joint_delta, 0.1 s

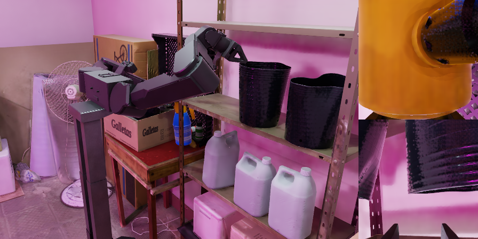R joints -160 67 124 -122 90 73 -74, 373 -408 667, 78 -31 -55, 41 91 7, 32. L joints 87 -58 -111 97 -88 -9 -3, 557 244 327, 81 -47 -35, 49 87 -5, 43. Camera -502 -1208 848, 55 76 -34, 81 -59 0

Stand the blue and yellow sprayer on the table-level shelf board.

R500500500500500500500504 L481556499447460625442457
